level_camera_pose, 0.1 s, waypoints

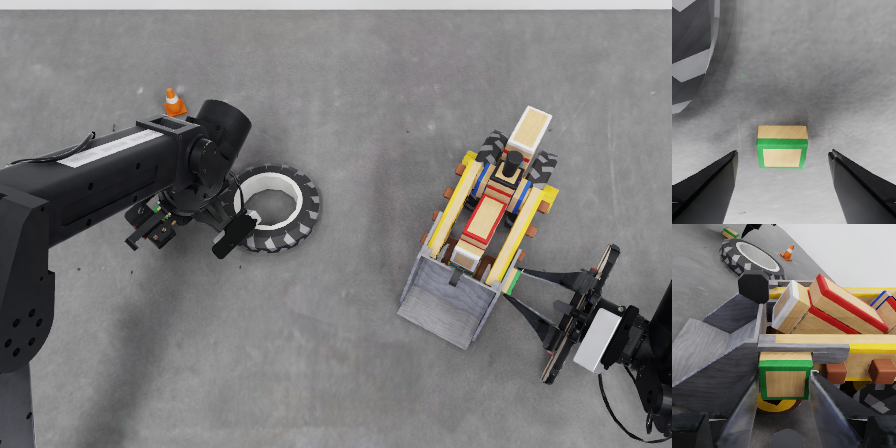R 223 643 301, -77 23 60, 43 -52 74, 31. L -219 690 436, -39 87 31, -63 0 -78, 57. Camera 716, 1 86 51, 100 -1 0
R556661325423523560543448574031 L445672359461587531437500422057

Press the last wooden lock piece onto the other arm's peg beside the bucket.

R556661325423523560542447574000 L444674360461587531437500422017
